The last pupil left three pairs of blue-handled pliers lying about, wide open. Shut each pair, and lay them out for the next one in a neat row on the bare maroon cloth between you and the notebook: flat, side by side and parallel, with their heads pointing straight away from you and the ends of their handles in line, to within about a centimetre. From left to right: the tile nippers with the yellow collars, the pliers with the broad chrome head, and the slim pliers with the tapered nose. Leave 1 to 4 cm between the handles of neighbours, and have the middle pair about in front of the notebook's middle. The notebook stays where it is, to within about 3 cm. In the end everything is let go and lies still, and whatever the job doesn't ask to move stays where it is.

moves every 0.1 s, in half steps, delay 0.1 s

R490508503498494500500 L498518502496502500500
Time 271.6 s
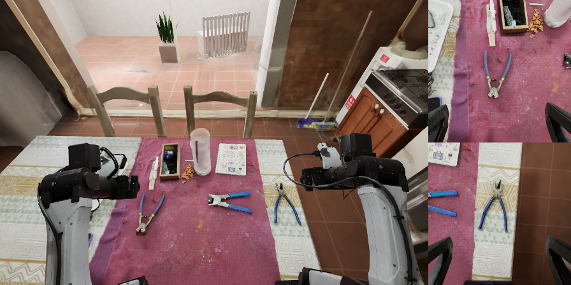C547 R585642336497589545600500507098 L422641326498588547600500504098

R478516504496488500500 L498538506490502499500
R464528507494480498500 L497564510484504499500
R453536512492472499500 L495576516482506501500
R447538514492468497500 L495586514480508502500
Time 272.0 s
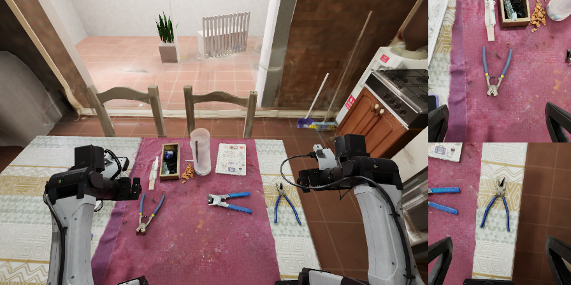C547 R582645336495590543599500512098 L422648327500591542600499504098

R447540514492466497500 L497586514478510502500
R447538512492466497500 L499586514478510502500
R447538512492466497500 L499586516478510502500
R461526509496474498500 L499558510486508503500
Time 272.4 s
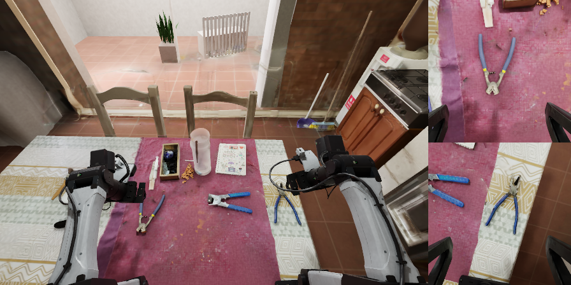C547 R575651338491593537597499525098 L421660329501595531600498502098

R460526507496474498500 L499558510486508503500
R454528508494472498500 L499564512484510503500
R445536510492466497500 L499584514478510502500
R459528509494474498500 L501564508484510501500
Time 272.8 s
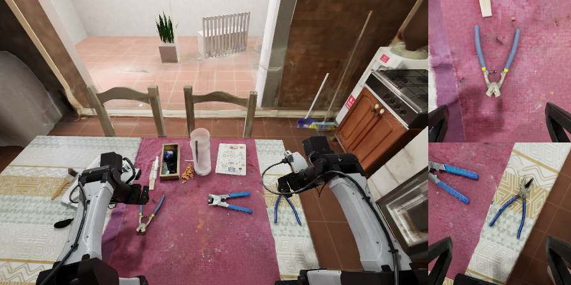C547 R569656339488594532593499538098 L420671331502597523600498499098

R460528507496474498500 L499560508484510503500
R455528510496472498500 L499564512484510503500
R445536510494466496500 L499584516480510504500
R458530507494474498500 L501564508484508503500
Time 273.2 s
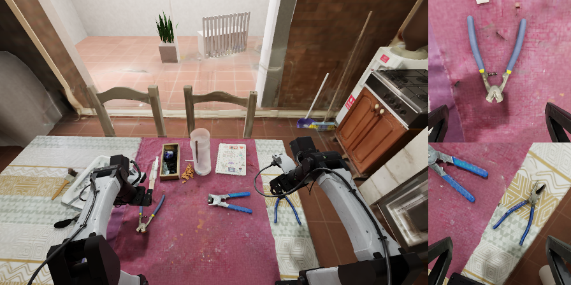C547 R561662341486596526586499551098 L420684333502599511600498496098

R456532505494472496500 L498560506484508503500
R446536508494466496500 L497564510484508503500
R444536508494466496500 L499568510484508503500
R443544511494464494500 L502562502488508501500
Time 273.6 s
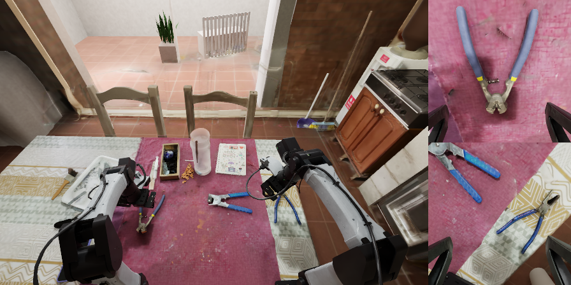C547 R555667342485597521579499561098 L419693334502600503600499494098

R437544513493460492500 L502550502494506502500
R447536510494466494500 L502534500498506502500
R445536514495464492500 L502530498
R439530521502462494500 L504526500
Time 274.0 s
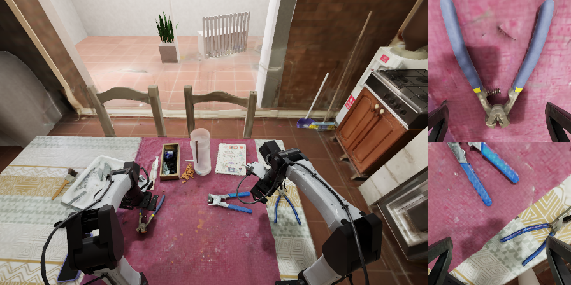C547 R546676343486598510567502574098 L419702335501600499600499493098

R446520522504466496500 L504522500
R444522522504464494500 L504516498
R438524527503462492500 L504510500
R446518524506466494500 L502508502
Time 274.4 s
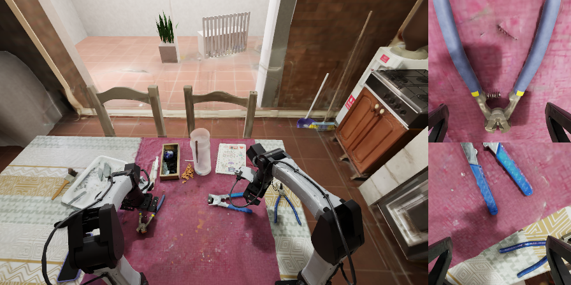C547 R539683344489599504554503584098 L419704334501600498600499492098

R444526524504464494500 L502508502
R440526529506460494500 L504508502
R444520526506466494500 L502508502
R442528523503464492500 L502508502
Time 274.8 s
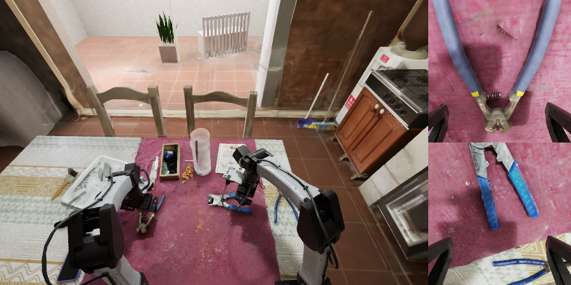C547 R529690346493600500536503593098 L419705334501600498600499492098

R438526527505462492500 L504508502
R448522522506466494500 L504506502
R453524518504468494500 L502506502
R459520517504472496500 L502506502
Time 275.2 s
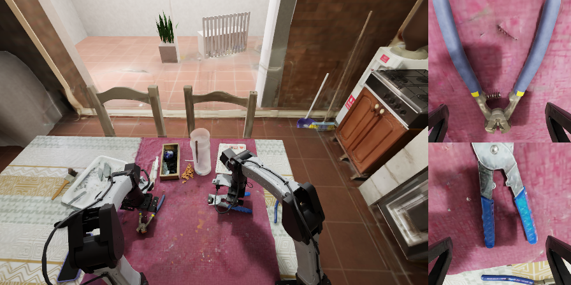C547 R521696349497600499522502598098 L419705334501600498600499492098

R457518519506474496500 L502506502
R467512515504478496500 L502506502
R477512512504484498500 L502506502
R485510511504490500500 L504506502
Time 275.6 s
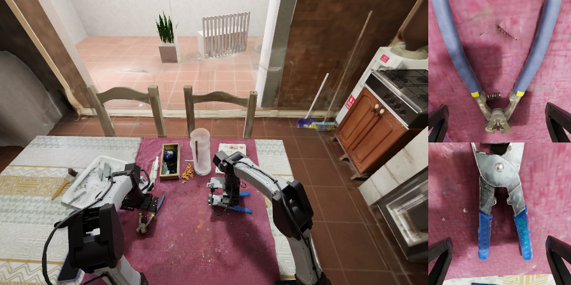C547 R516701350500600498510502599098 L419705334501600498600499492098

R489512509504492500500 L502504500
R489516507504494500500
R490518503502494500500
R494524498
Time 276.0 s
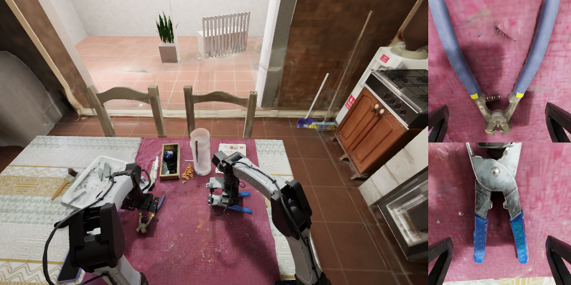C547 R515701351500600500508500600098 L419705335501600498600499491098

R496528494498494498500
R496528494498494498500
R498522494498496496500
R496516494
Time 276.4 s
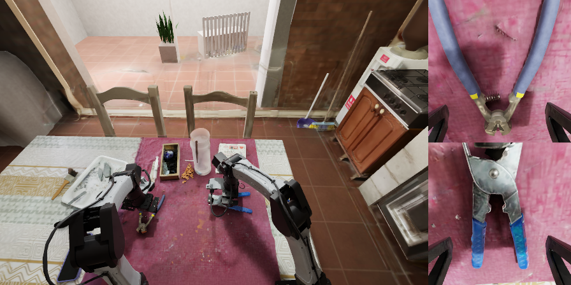C547 R515704352500600500508500600098 L419705334501600498600499490098

R496512496
R496510496
R496510496
R496510496
R496510496
R496508498
R498506498
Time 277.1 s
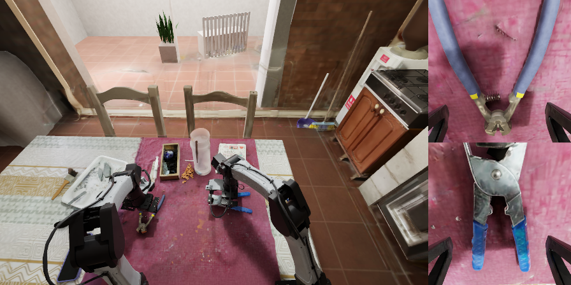C547 R514705351501600500507500600098 L419705334501600498600499490098

R498502500
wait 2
R502510500 L500512500
R504522500500496500500 L500522500
R506532498 L500532498
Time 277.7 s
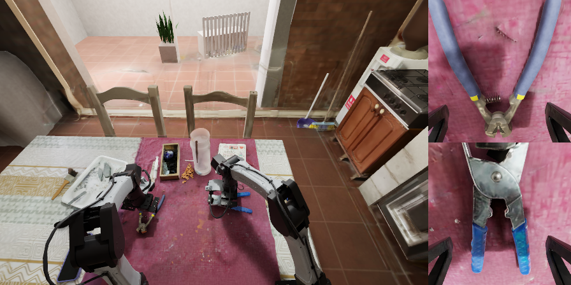C547 R514706351501600500507500600098 L419706335500600499600499490098

R506532498 L500532496
R506530498 L500526496
R506524498 L500520496
R504516500 L500514498
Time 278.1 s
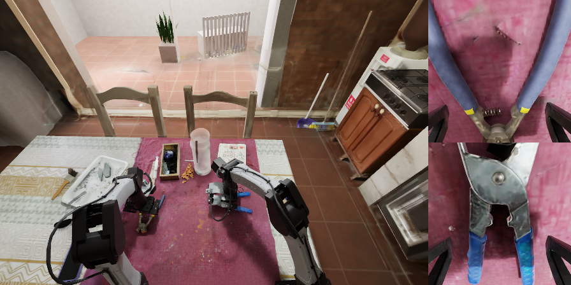C547 R514711351501600500505500600098 L419712335501600498600499490098

R504516500 L500512500
R504518500 L500514500
R504520500 L500516500
R504520500 L500516498
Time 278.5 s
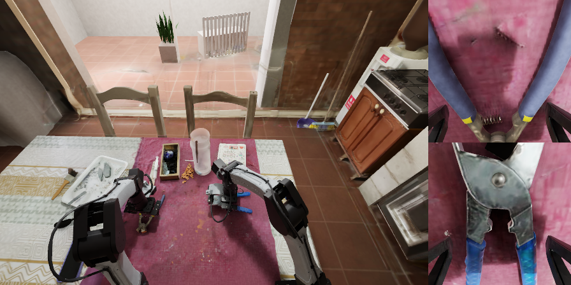C547 R514713351501600500505500600098 L419714335500600498600499490098

R504512500 L500510498
R504506500 L500504498
R504504500
R504502500
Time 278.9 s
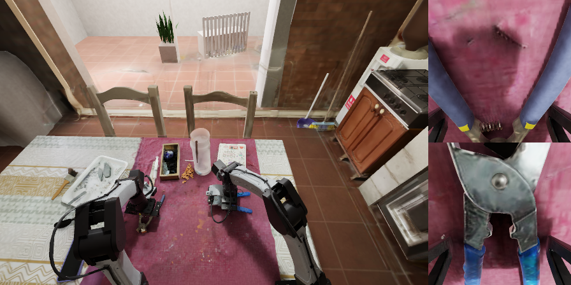C547 R514716350501600499505501600098 L419716334501600498600499490098

R504502500
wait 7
R502500502500500500460
R500500500500500500460
R500500500500500500460
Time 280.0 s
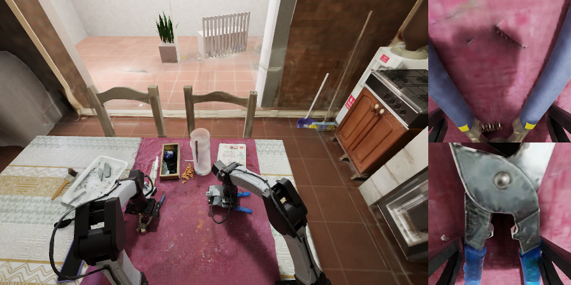C547 R515716350501600499505501600078 L419716334501600498600499490098

R500500500500500500460
R500500500500500500460
R500500500500500502460
R500462500504500506460
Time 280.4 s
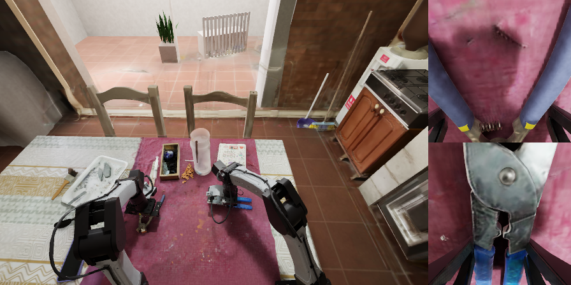C547 R515716350501600499504501600051 L419716334501600498600499490098

R502426498511500509490
R504396494515500511490
R502368498519500515490
R498382502519500515490
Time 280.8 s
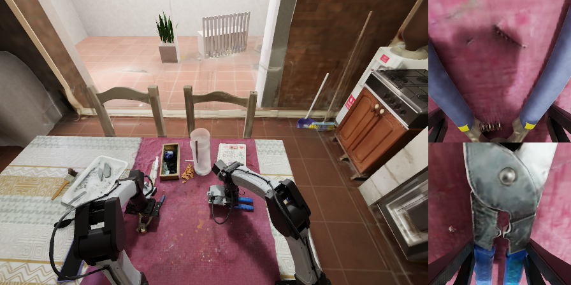C547 R516711349501600500504500600051 L419716334501600498600499490098

R496410504515500513490
R496450504509500507490
R496468502504500504490
R496474504504500504490
